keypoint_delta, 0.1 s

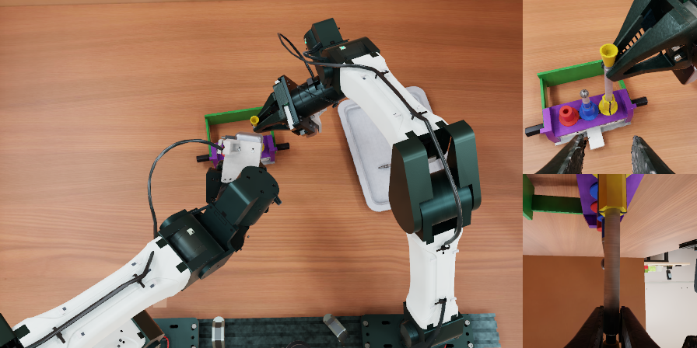R -16 752 356, -82 52 -23, 26 -2 -97, 8. L -36 718 269, 14 58 80, 99 0 -16, 27. Camera 892, -2 95 33, 100 2 0

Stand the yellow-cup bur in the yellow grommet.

R504503499502500495497501511 L500500500495500501504500499
